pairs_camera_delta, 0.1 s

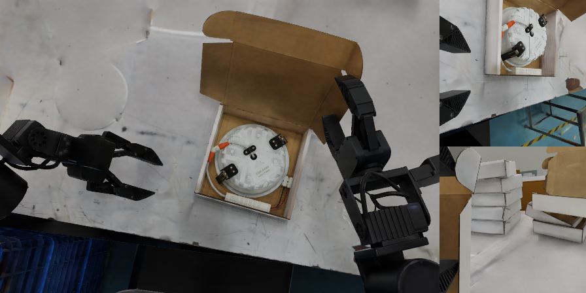R 193 -97 728, -23 -83 51, 1 52 85, 103. L -133 61 827, 67 30 68, -24 95 -18, 52. Camera 921, 0 -18 -98

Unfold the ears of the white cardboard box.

R: position x=+21 y=-15 z=+7 rotation rx=+0.4 ry=+0.5 rz=+0.2 | L: position x=+0 y=+0 z=+0 grip=-1
